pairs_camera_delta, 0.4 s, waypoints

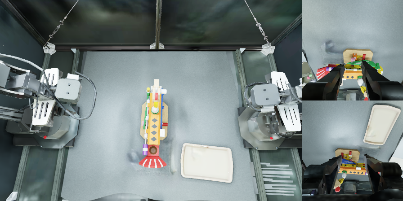R 300 31 522, -32 29 90, 3 95 -29, 42. L -240 21 536, 31 32 90, 2 -94 33, 25. Camera 828, 0 -32 -95

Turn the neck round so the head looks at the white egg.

R: position x=-6 y=+1 z=+6 rotation rx=+0.1 ry=+1.4 rz=-1.1 grip=+1 | L: position x=+0 y=+0 z=-1 rotation rx=+0.1 ry=-0.1 rz=+0.0 grip=+1
